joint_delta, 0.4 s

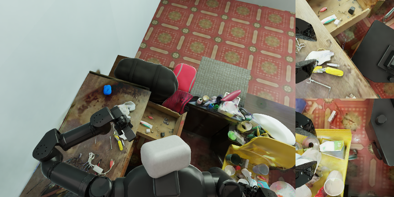R joints 62 -30 -31 -84 40 -19 41, -68 -557 -198, 3 1 -100, 94 -34 2, 55. L joints 106 115 98 -131 -10 7 -88, 325 180 107, -7 -3 -100, -50 87 0, 41. Camera 31 53 1198, 42 -2 -91, -6 -100 -1

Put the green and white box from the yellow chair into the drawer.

R385469599667556476424499 L499397516530542421525501
